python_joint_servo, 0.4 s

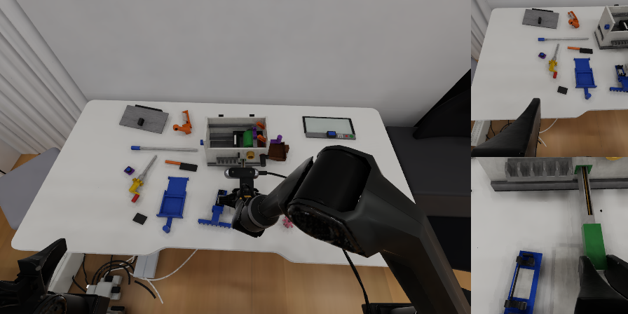R joints 58 137 -60 74 -34 -27, 313 -19 39, 63 3 -77, 4 -100 -1, 18. L joints -2 -2 -28 1 73 -3, 84 305 340, 76 0 -65, -2 -100 -2, 100. Camera 22 -2 684, 54 2 -84, 3 -100 0
right.servo_j([1.009, 2.398, -1.049, 1.294, -0.601, -0.467])
right.gripper.move(0.018)
left.servo_j([-0.034, -0.042, -0.496, 0.021, 1.270, -0.058])
left.gripper.move(0.100)

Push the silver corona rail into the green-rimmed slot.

right.servo_j([0.998, 2.406, -1.062, 1.283, -0.608, -0.474])
right.gripper.move(0.000)
